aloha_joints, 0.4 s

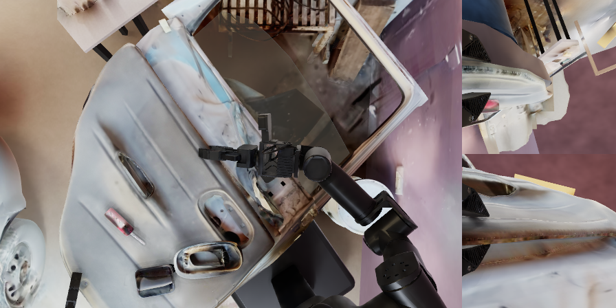R joints -8 -20 13 -94 -90 40 -5, 511 -32 145, 61 73 -30, 3 -40 -92, 32. L joints -24 85 -67 -70 128 21 -61, 410 472 182, 74 -64 -19, -7 -36 93, 37. Camera 411 -59 1321, 4 -3 -100, -55 -84 0
[-0.416, 1.481, -1.166, -1.220, 2.240, 0.365, -1.072, 0.36, -0.135, -0.347, 0.221, -1.633, -1.569, 0.697, -0.079, 0.31]

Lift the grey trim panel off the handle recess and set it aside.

[-0.415, 1.472, -1.167, -1.196, 2.230, 0.372, -1.087, 0.58, -0.124, -0.352, 0.218, -1.654, -1.571, 0.693, -0.092, 0.48]
